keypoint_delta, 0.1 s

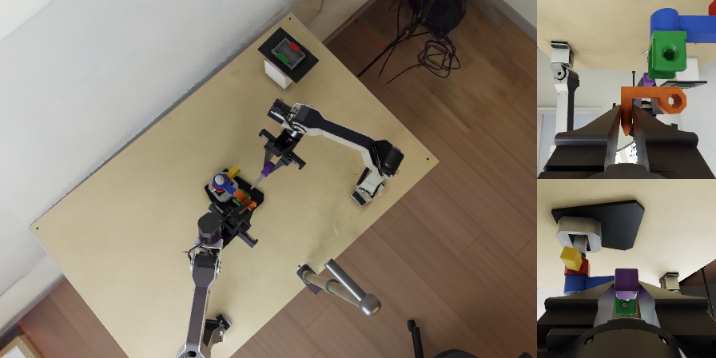R 3 1319 287, -49 64 -59, 75 -3 -66, 22. L -51 1257 156, 56 52 64, -75 0 66, 12. Camera 1495, 0 98 19, 100 0 0

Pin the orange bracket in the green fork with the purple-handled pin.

R496497496509499493486501513 L503503497510494496492494512
